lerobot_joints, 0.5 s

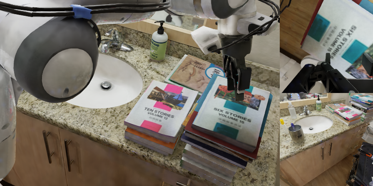R joints -36 16 -21 -91 -15 104 37, 562 294 278, 16 -30 -94, 6 95 -30, 59. Camera 210 -266 813, 13 72 -68, 99 -10 8
{"j1.pos": -36.3, "j2.pos": 15.7, "j3.pos": -21.2, "j4.pos": -90.9, "j5.pos": -14.7, "j6.pos": 104.1, "j7.pos": 37.4, "grip.pos": 67}

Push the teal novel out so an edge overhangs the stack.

{"j1.pos": -46.4, "j2.pos": 26.6, "j3.pos": -22.9, "j4.pos": -74.5, "j5.pos": 0.4, "j6.pos": 100.2, "j7.pos": 38.5, "grip.pos": 68}
